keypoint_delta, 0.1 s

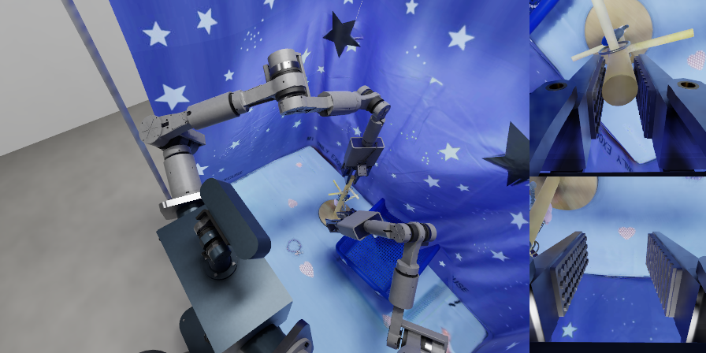R 241 907 465, -26 81 53, -86 5 -51, 39. L 306 850 590, -1 100 1, -100 -1 -2, 19. Camera 1117, 0 82 58, 100 0 0

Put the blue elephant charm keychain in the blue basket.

R547471500505485519491482524 L500500500505500500494500500
